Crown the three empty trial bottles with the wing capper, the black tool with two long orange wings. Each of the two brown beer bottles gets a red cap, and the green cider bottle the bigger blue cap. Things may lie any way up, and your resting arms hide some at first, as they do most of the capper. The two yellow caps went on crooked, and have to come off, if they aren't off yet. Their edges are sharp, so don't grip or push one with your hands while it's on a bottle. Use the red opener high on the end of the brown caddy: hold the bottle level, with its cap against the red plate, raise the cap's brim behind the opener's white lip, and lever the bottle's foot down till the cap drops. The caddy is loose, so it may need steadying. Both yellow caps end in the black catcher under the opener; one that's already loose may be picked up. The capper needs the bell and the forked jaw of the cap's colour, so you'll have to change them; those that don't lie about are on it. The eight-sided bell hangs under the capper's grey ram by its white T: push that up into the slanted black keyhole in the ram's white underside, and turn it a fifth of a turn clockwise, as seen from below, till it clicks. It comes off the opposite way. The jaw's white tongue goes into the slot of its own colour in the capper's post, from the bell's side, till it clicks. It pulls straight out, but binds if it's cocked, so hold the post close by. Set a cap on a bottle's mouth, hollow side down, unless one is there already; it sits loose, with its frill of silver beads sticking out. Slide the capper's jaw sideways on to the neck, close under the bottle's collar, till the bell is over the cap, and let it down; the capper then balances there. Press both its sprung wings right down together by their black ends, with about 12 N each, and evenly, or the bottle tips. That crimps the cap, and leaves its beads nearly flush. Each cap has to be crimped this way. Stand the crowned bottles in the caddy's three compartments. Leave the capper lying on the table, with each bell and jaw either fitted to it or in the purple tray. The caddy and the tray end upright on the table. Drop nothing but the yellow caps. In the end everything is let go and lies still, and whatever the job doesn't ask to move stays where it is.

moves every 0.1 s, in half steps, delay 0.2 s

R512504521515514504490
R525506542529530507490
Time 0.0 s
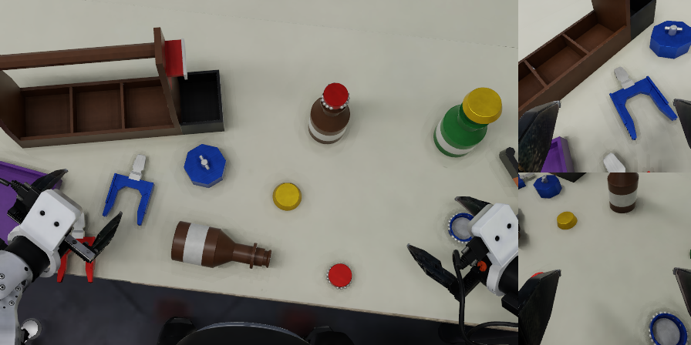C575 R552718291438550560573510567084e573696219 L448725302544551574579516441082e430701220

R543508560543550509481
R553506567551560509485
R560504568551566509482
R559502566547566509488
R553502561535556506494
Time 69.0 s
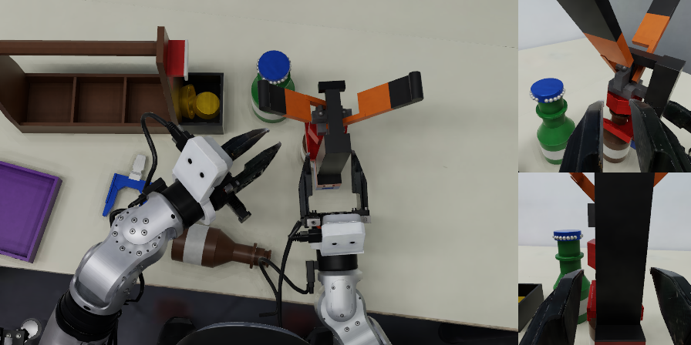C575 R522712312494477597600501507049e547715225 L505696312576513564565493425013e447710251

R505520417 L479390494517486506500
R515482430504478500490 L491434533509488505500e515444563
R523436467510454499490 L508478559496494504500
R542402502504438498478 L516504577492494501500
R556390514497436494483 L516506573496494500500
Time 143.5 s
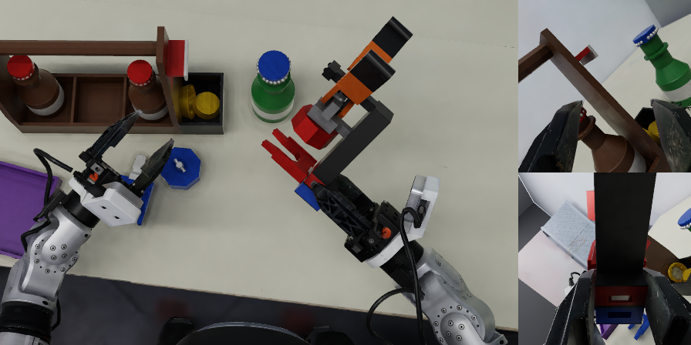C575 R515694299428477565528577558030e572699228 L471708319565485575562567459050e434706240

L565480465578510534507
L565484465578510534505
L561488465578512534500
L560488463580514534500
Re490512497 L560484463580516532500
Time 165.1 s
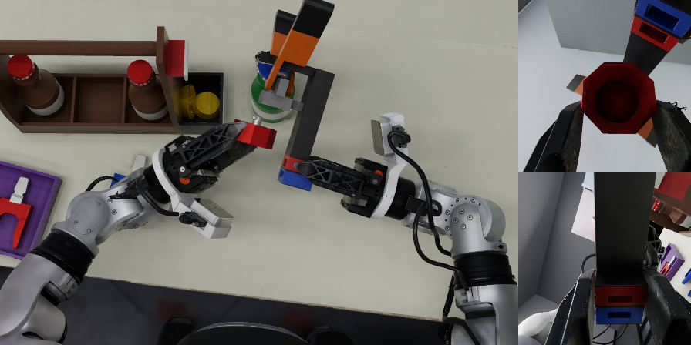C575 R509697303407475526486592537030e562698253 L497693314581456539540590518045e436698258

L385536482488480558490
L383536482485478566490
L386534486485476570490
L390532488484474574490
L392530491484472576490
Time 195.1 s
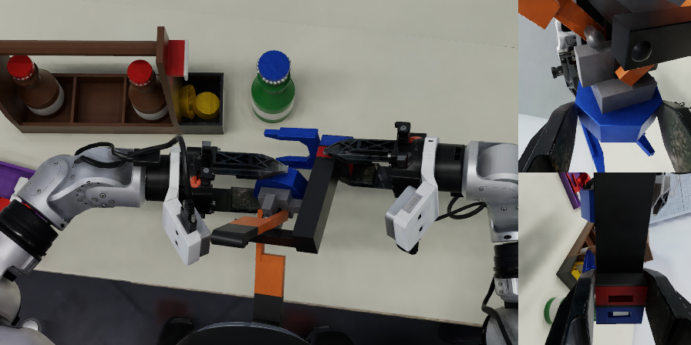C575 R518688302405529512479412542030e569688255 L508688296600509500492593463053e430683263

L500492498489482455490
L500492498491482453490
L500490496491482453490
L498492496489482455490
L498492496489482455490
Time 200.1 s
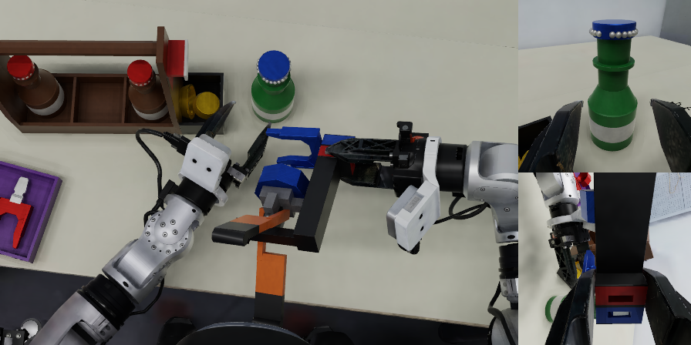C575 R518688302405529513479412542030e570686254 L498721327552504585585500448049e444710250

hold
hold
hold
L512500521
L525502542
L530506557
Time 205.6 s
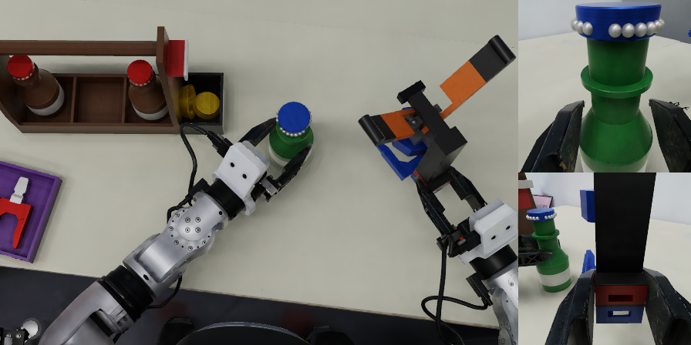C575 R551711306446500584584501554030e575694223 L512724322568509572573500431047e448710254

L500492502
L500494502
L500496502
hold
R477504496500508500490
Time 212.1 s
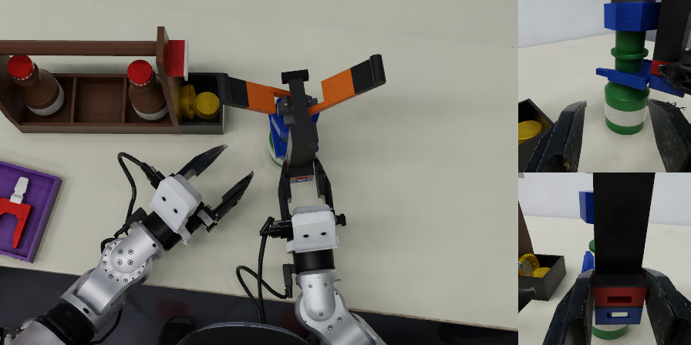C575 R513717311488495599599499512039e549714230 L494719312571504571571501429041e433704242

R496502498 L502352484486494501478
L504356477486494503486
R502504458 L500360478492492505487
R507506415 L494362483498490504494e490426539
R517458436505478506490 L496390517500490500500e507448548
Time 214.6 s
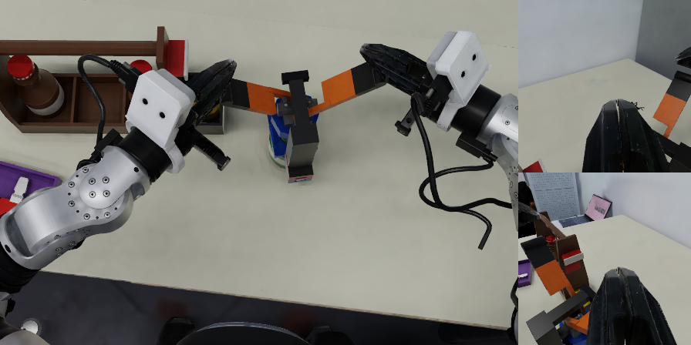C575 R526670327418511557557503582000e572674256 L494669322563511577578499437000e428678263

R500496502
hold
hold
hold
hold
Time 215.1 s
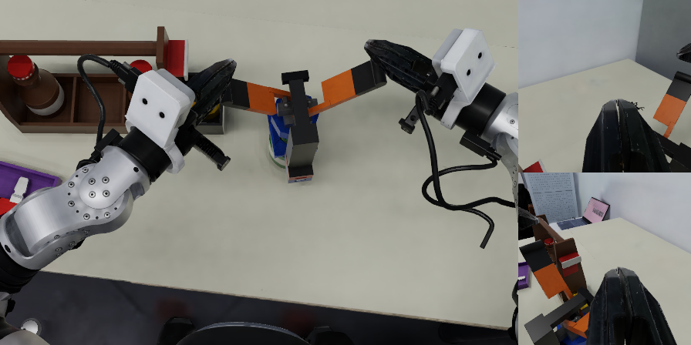C575 R526669327419510557558502581000e572674256 L494669322563511577578499437000e428679263

R495512494502500502500 L508512497502500502500
R493524487504500504500 L513524493504500504500
R493528489504498504500 L512534495504500504500
R493520493 L508534495
R506522499500498500500 L494532497498502504500
R516532500497498494500 L485532494496502504500
R526546503493498489500 L473544491491504507500
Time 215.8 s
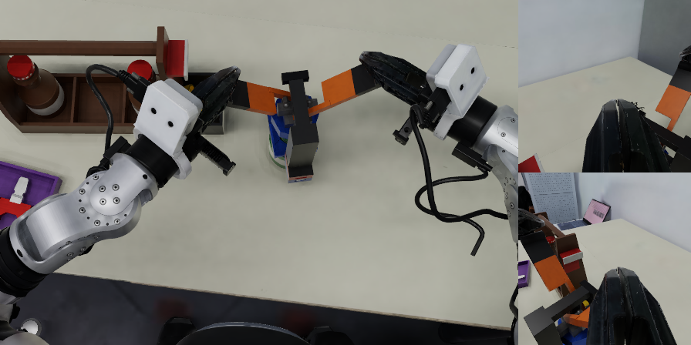C575 R526673325418507557558502582000e572678254 L495674322562510578578501438000e428681262

R533560505488498485500 L467556489487506509500
R534574500484496484500 L468570487483506512500
R532580497484494482500 L474576485483508512500
R523582493486494481500 L484580484483508514500
R517586492486494481500 L490582485483508514500
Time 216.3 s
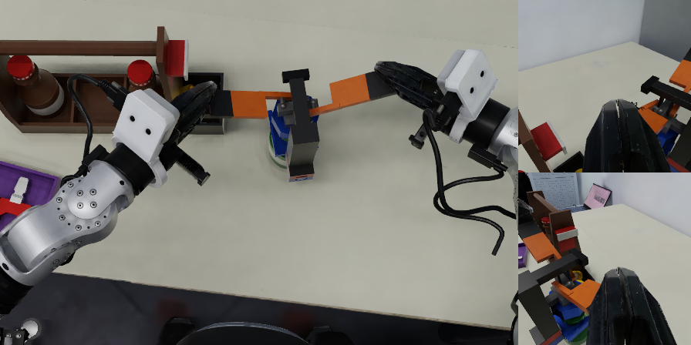C575 R531682326418516555556501583000e572678254 L488683321562518576577500437000e424681255

R509584491488494483500 L497576488485508514500
R503582490488492485500 L501578488485510514500
R497580488489490487500 L505576489487510511500
R493580487489490487500 L507578487487510511500
R488588483486492485500 L508586483483508514500
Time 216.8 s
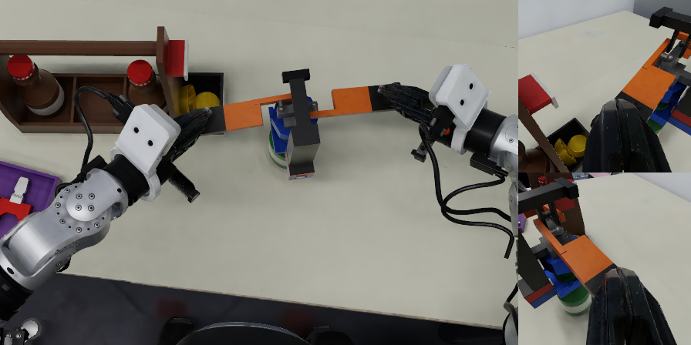C575 R534696325418528550552500586000e571681255 L486697319565529570573501432000e424683252

R486594477482494486500 L510594479481508514500
R487594473483494488500 L509592473481508514500
R488596467479494488500 L509590469481508512500
R490594465479494490500 L504588465481506512500
R492598461477494490500 L502588462479506510500
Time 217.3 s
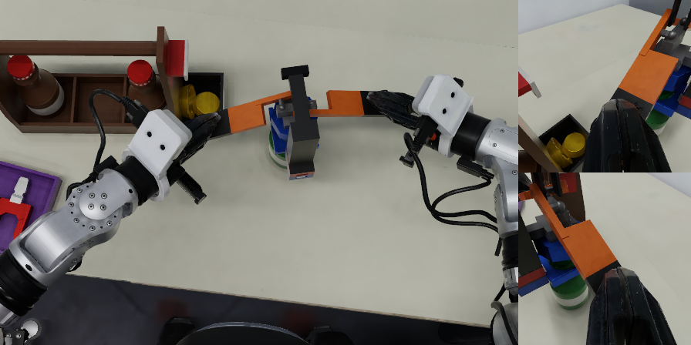C575 R532702325418530548549493587000e569684256 L488704320566530569571504430000e425687253

R494582464477496492500 L500574466481506510500
R494574466475496493500 L501562470481506510500
R494572466473496493500 L501560470479506510500
R494572466473494493500 L499560470479504510500e503514490
R494572466473494493500 L499560470479504510500e503514490
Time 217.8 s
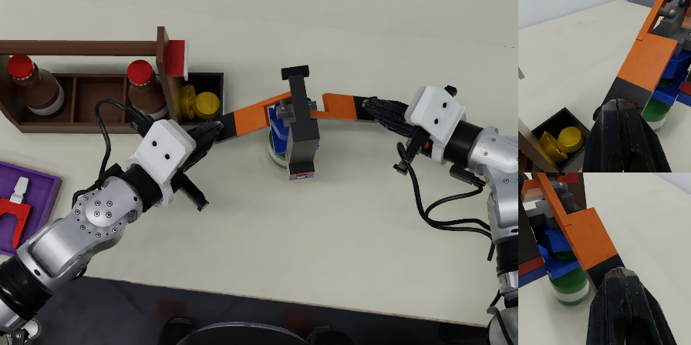C575 R531706325418530549549491587000e569686255 L489708319566530568571504429000e426689252

R496570466473494493500 L499558470479506510500
R496570466475494493500 L499558470479506510500
R496570466475496493500 L499558470479506510500
R494570466475496493500 L499558470479504510500
R496574466473496493500 L499562468479504510500
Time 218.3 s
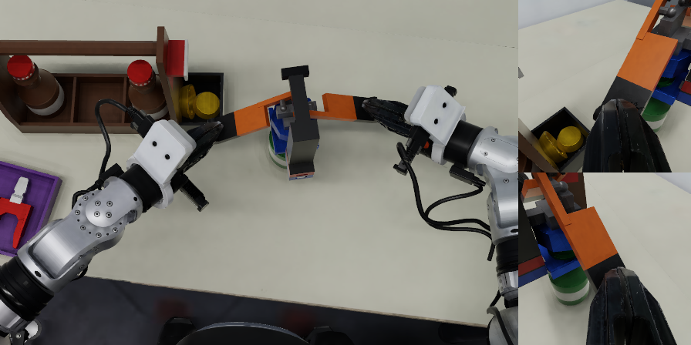C575 R531706325418530549549491587000e569686255 L489709319567530568571504429000e426690252

R498580464473494493500 L496568466479504510500
R498578464473494493500 L497566468479504510500
R496578464473494493500 L497562468479506510500
R496578464471496493500 L497564468477506510500
R496576464471496493500 L499564468477504510500
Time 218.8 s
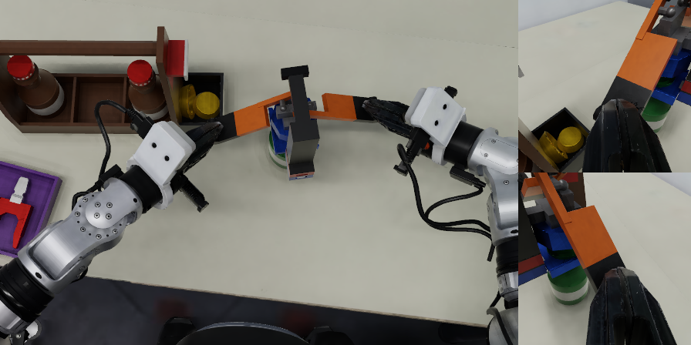C575 R531706325418530549548490587000e569686255 L489709319567529569571505429000e426690252

R496576464471496493500 L497564468477504510500
R496576464471494493500 L497564468477504510500
R496576464471494493500 L497564468477504510500
R496576464471496493500 L499562470479504510500
R494576462471494493500 L497562470479504510500
R496576464471496493500 L497562470477504510500
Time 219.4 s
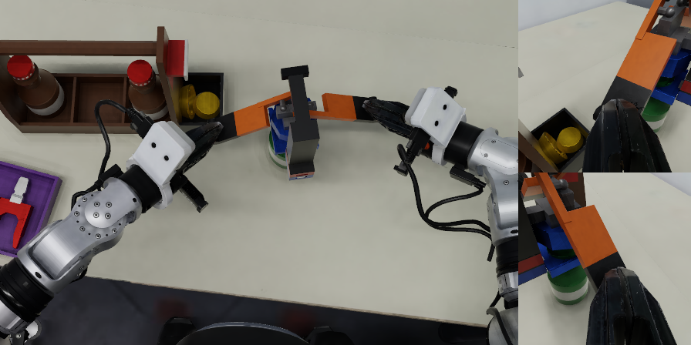C575 R531706325418529549548490587000e569686255 L489709319567529568570505429000e426690251

R496574464471496493500 L499564468477504510500
R496576464471494493500 L497564468477504510500
R499544476473496495500 L496536478479502510500
R502516486474496497500 L497504488481502508500
R511476493480502504500 L489470491484496502500
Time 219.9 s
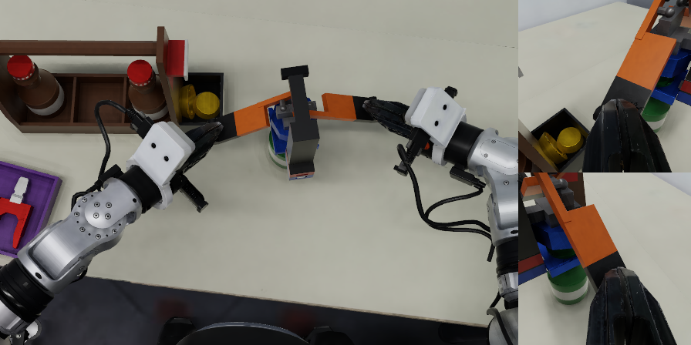C575 R531706325418530549549491587000e569685255 L489709319567529568570505429000e426690251

R518438498489506513500 L483432496495492492500
R512430499496508517500 L489424495505492489500
R500426504504508518500 L498424498511492487500
R490432503506506517500 L508430499511494487500
R488430503508506517500 L510430503511496489500
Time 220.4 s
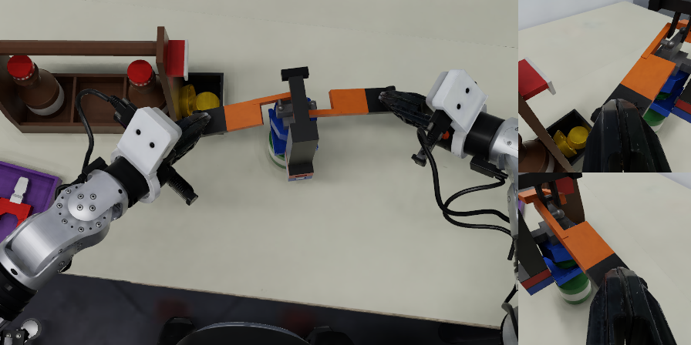C575 R535698325419531549552500585000e571681255 L485699319564531570574501432000e424685252

R480430502508504517500 L519430504511496489500
R474432501508504519500 L523436506511496491500
R459428496510506521500 L543434506513496489500
R447422492512506523500 L557430504515494488500e540512558
R465428492508502515500 L538444498508498495500
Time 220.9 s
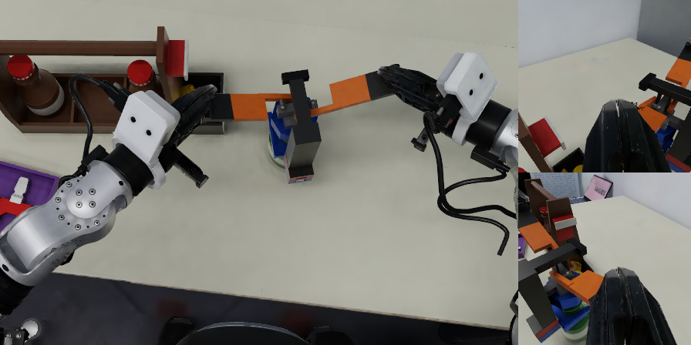C575 R531682326418517555556500583000e572678254 L489681321563517576577501436000e425682256

R491440495501500508500 L508458495
R497478476498506504514 L451490493496502504514
R495514454498514504507 L414514489494506503510
R476552422500522504513 L405554476494512503523
R462560406506530503508 L422564464500518502516
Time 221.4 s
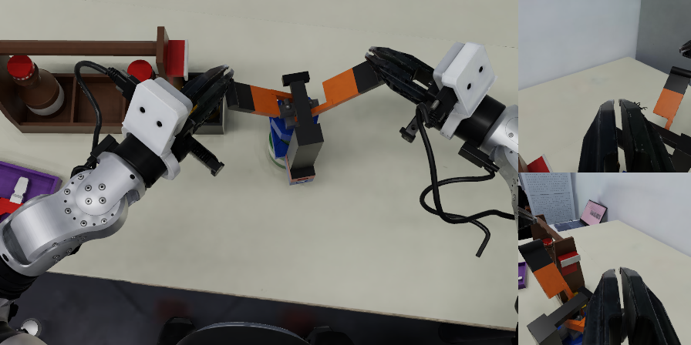C575 R527671324421508560561501579006e574677252 L490672321563513577577502436007e427681260

R453572398511540505522 L469590455502520502525
R449576399515546506517 L509604453507520505518
R455582418517550504523 L555616450505518506509
R459588434514550501516 L581630447499518508500
R464606460510554499514 L591614452499514506500
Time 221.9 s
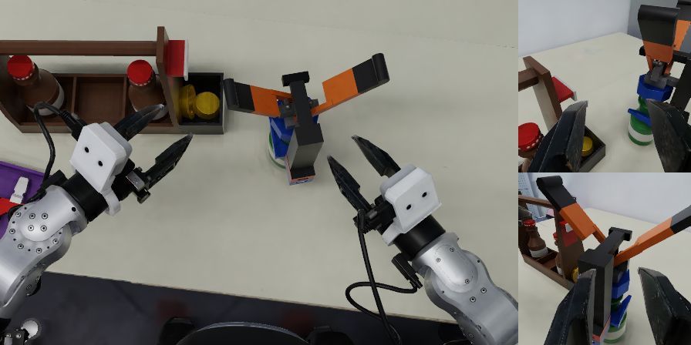C575 R521692305443507582582503557035e576689232 L479694313570517570571499429042e422688241

R465626472508556499507 L588596458499512506500e544564497
R471616495506546497500 L555558472498508504500
R477596507503534494500 L528530481498506504500
R484554504502516496500 L509514487
R487528493 L509508487
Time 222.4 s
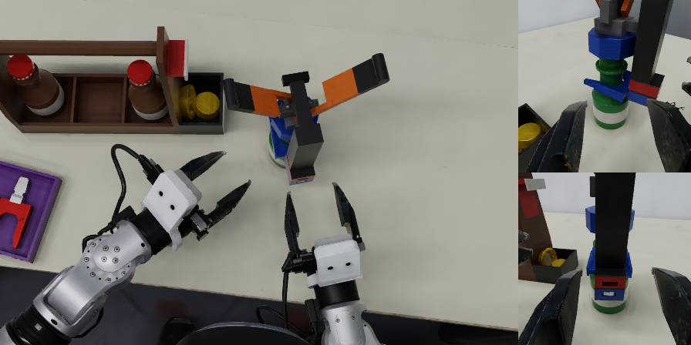C575 R516714301481500598598501519052e559710223 L494713307574519564565500424043e429701240

R487508487 L509504487
R484504486 L509504487
R484502486 L507502489
R484502486 L505502493
R489500489 L504500496
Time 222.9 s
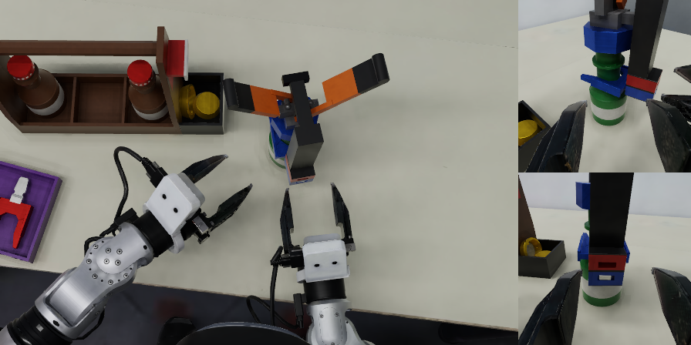C575 R516719302487499599599499513052e555712224 L495714306574520564565501424043e429701240

R493498493
R496498496
hold
hold
hold
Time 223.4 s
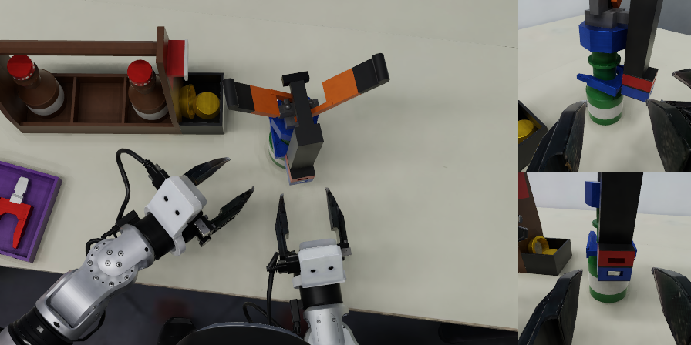C575 R514719301486499599599500514052e555712224 L495714305575520563564501423043e429701239

R495500531499498506500
R492500561499494510500
R497504565497496508500
R503510548
R503508528
R502506518
R503506510498500500460
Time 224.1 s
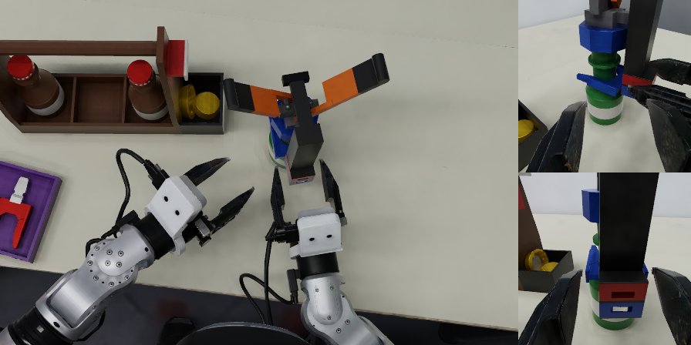C575 R512718310483498599599504517052e552713230 L495714305575520563564500423043e429701239

R503504508500500500460
R503502506500500500463
R503500506500502500471
R503500506500502500471
R503500506500500500471
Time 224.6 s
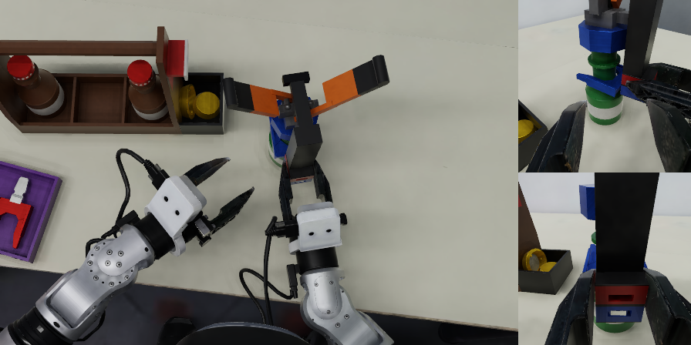C575 R512719311483498599598504517030e552713231 L495714305575520563564500423043e429701239

R502490504
R502480502
R500468500
R500462500
R500464500
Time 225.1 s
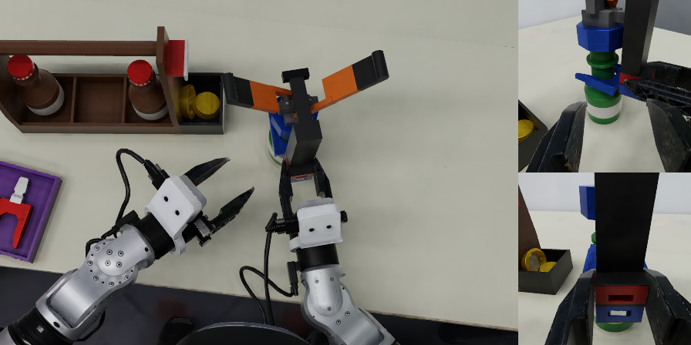C575 R512719312483501599598504517030e552713232 L495714305575520563564500423043e429701239

R500472502506502503490
R498480502506502503490
R498482502506500503490
R498482502506500503490
R498482502506500503490
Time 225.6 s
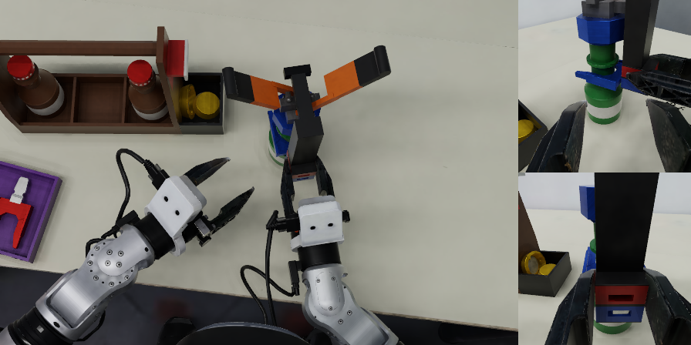C575 R513717312484502599599503516030e553713232 L495714305575520563564500423043e429701239

R500484500
R498486500
R500490500
hold
hold
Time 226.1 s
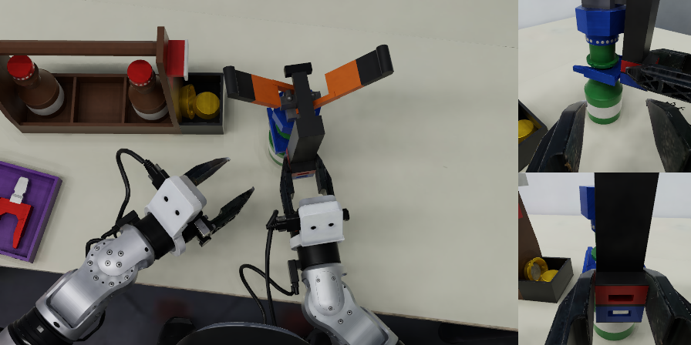C575 R512715312483499599599504517030e553713233 L495714305575520563564500423043e429701239

hold
hold
R502500500501500494490
R504500502503500490490
R503502494503500492490
R502502484
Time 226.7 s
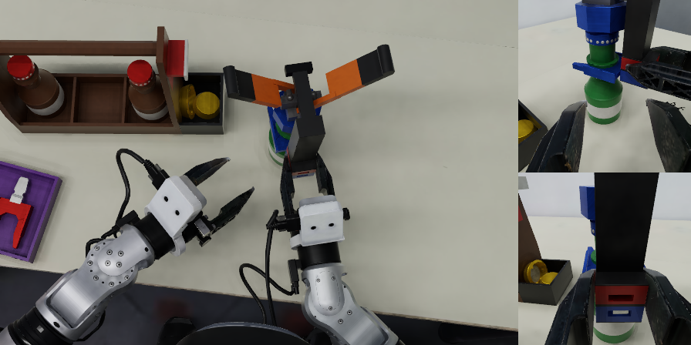C575 R513714312484499599599503516030e553713232 L495714305575520563564500423043e429701239

R504502477
R501502476
R505500455
R511502432
R509498431
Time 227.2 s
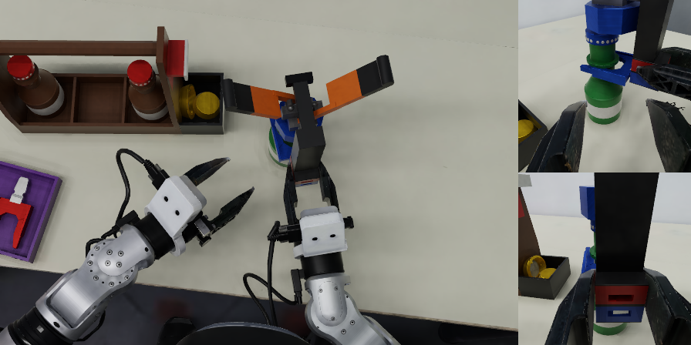C575 R514714308484498599599500516030e555712229 L495714305575520563564500423043e429701239

R504494441
R511496449489490491490
R521500448474482479490
R529504453456474468490
R534506456450472467490
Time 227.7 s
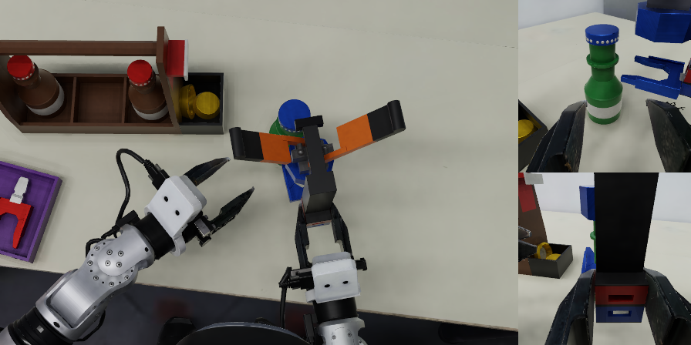C575 R518714295482501598598496519030e561708220 L495714305575520563564500423043e429701239

R533508466453474471490
R529508473457478474490
R530508481459480476490e546408533
R532506482459478474490e540394536
R532500482453472473490
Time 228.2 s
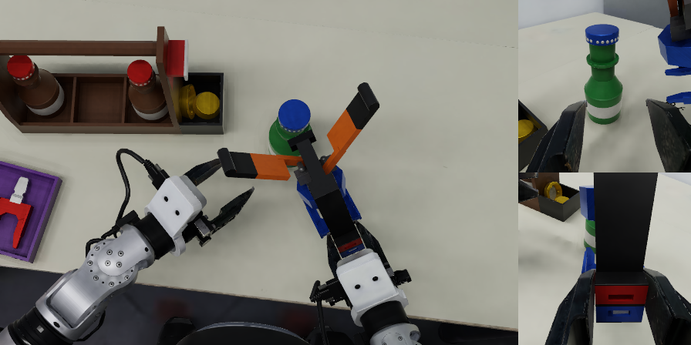C575 R526714288469537587590481540030e576690221 L495714305575520563564500423043e429701239

R537500486448470469490
R548504497448476467490
R559510506450484467490
R561516506450486469490
R567522503448488467490
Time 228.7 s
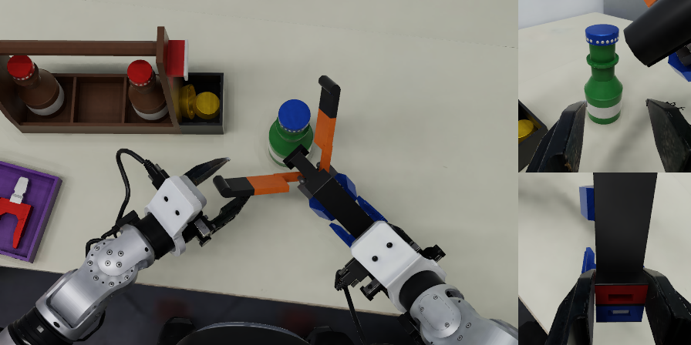C575 R533712287464569563570476567030e581669231 L495714305575520563564500423043e429701239

R570520511452492467490
R572516518458494466490
R578522514458498466490 L466490520502492498500
R582524511460500464490 L434482537506484495500
R576520516460500466490 L397480553506474495500
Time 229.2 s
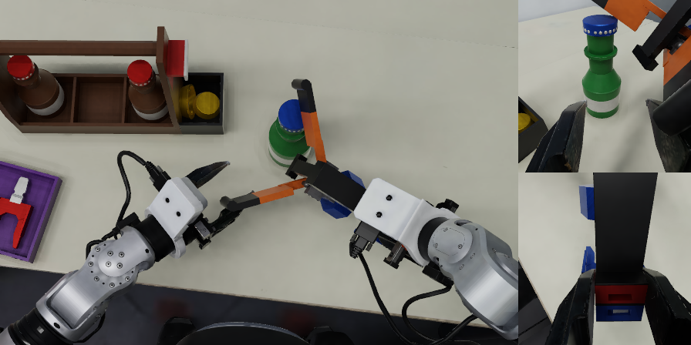C575 R539712291470589535550483585030e578667245 L494716305575523562564500423043e429701239

R565512525463494470490 L383492557500470498500
R565504541469494471490 L391490552502472498500
R567504545469496473490 L404490542502476498500
R554524534480502482490 L480504522500498498500
R541542524491508489490 L551518509498516500500
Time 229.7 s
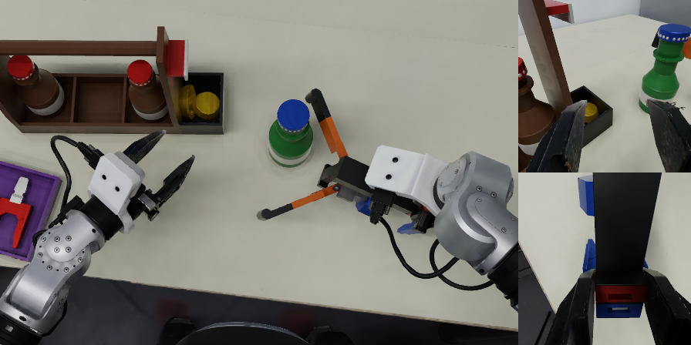C575 R550715296491599508536496593030e572662255 L474712315563519575577501436043e426698237

R527548511498512496490 L610534496496532502505
R517540512502512498490 L629550486493540507505
R515518512504512500490 L617554486491536509500
R513502513504512500490 L597550490491528509500
R513502509504510500490 L554538494493516507500
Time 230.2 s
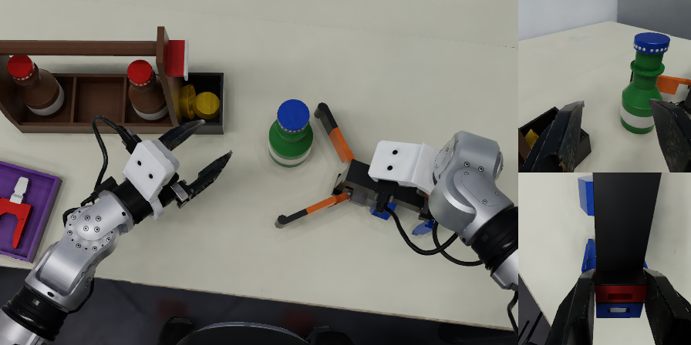C575 R554724298497600499533502594030e569666260 L491714316575516564565501424047e431702244

R513502509504510500490 L522526496494506505500
R513502507504510500490 L502516498
R513502507502512500490 L502506500
R515502506502512500490 L500506500
R515502504502512500490 L500506500
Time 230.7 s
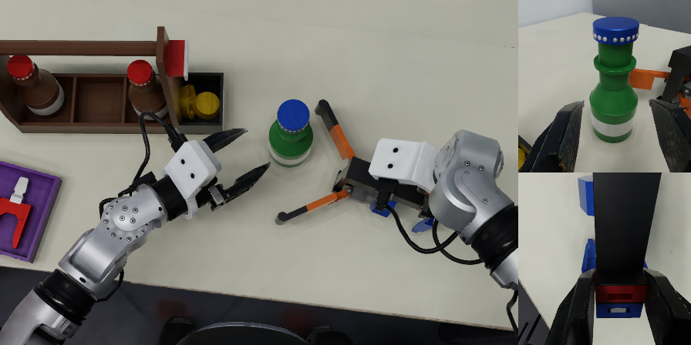C575 R554724299497600500534501594030e569666260 L500719315581519556557500418047e436704249

R513502505502510500490 L500506500
R513502505502510500490 L500504500
R515502504502512500490
R513502505502512500490
R515502504502512500490
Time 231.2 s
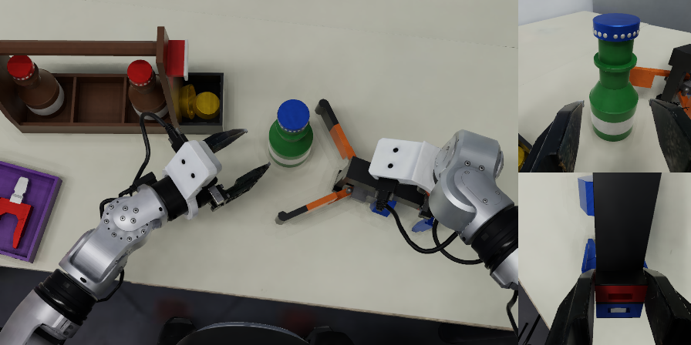C575 R554724299497600500534501594030e569666260 L500720315581520556557500418047e436704249

R515502504502512500490
R513502505502512500490
R515502504502512500490
R515502504502512500521 L519504512
R515502504502512500521 L537508524
R514500502500512500517 L548514533
R508496503500508500500 L544520536
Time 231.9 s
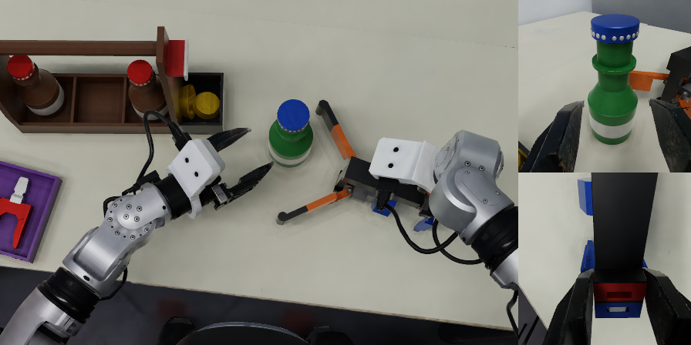C575 R554724299498600501534500594040e569666260 L503719316581519555556499417047e438705251

R506496503500506500500 L535518528
R502496502 L527514523
R500468502 L516508514
R500442502 L511504509
R500428498 L504500504502500500460
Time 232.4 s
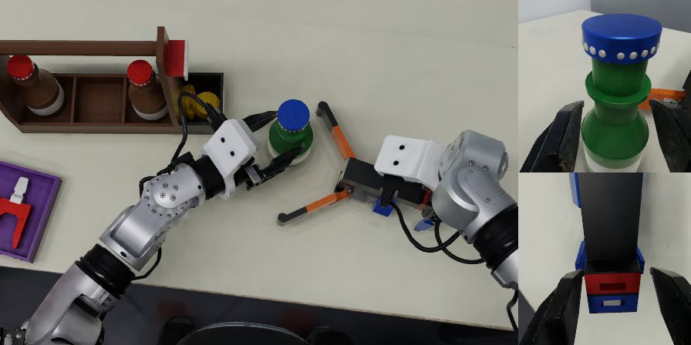C575 R556724300498600501538499593049e569666260 L511722322581521555557499418047e446707257

R501430492 L504496504502500500460
R503458494 L502494502502500500467
R504484496 L502494502502500500468
R504502498 L502494502502500498468
R502500500 L502494502
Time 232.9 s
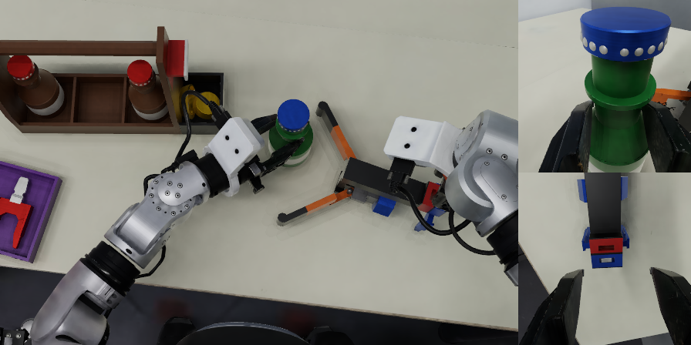C575 R556710300497600502539500592049e569659259 L512723323581521555557499418033e447707258

L496472496
L489450489502496500490
L458448466502486498490
L432452447505476493490
Re498486498 L403458442507464493490
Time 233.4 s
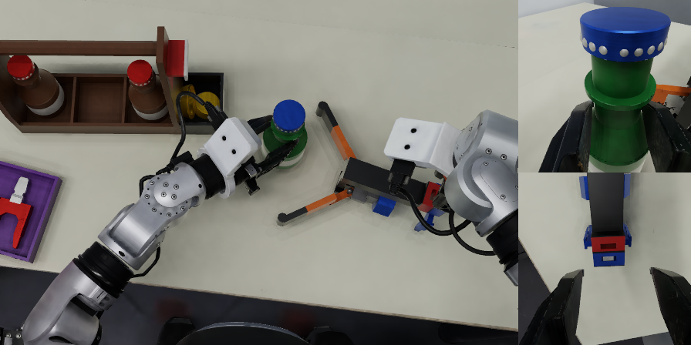C575 R556710300498600501538500592049e569659259 L509722321578524557559500419033e443706256

Re498484498 L390450449509460493490
R498504496 L380442465513454491490
R502506496 L371444478513452493490e465474399
L365442498515448492490e481476416
L359446513516446496490
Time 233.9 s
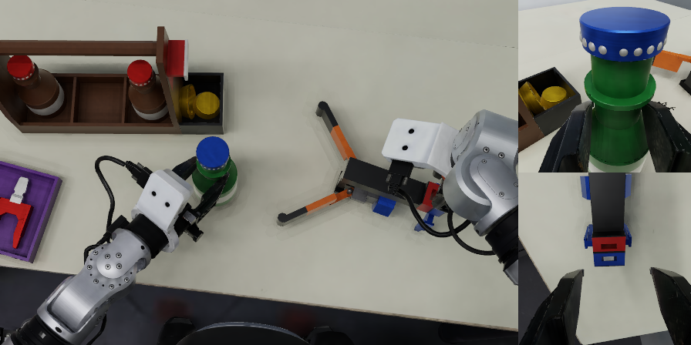C575 R556710300499600501537500593049e568657259 L484720309557527577581499441033e430702236

L359448533514446497490
L362456543512448499490
L383464553508456499490
L403476555506462501490
L444484536504480500490
